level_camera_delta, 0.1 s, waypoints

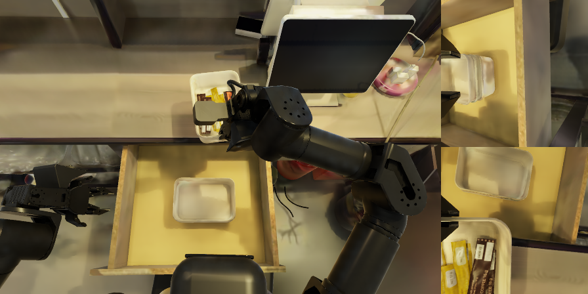R 27 684 306, -32 95 5, -15 -10 98, 4. L -315 774 131, 45 89 10, 0 -11 99, 39. Camera 867, 2 93 37, 100 -2 0

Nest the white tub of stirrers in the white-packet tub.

R490515495505477499496 L501501500499500500501
